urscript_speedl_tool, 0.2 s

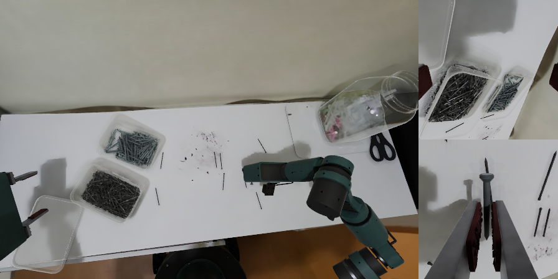R 196 652 84, -29 96 6, -96 -29 -4, 6. L -350 573 25, 14 88 46, -17 -44 88, 86. Camera 697, 9 96 28, 100 -10 0

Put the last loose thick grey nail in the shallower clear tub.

speedl(in_tool([-0.097, 0.346, 0.129, -0.42, -0.20, 0.28]), a=5) # right
rq_move(255) # right
speedl(in_tool([0.000, 0.000, 0.000, 0.00, 0.00, 0.00]), a=5) # left
rq_move(0) # left
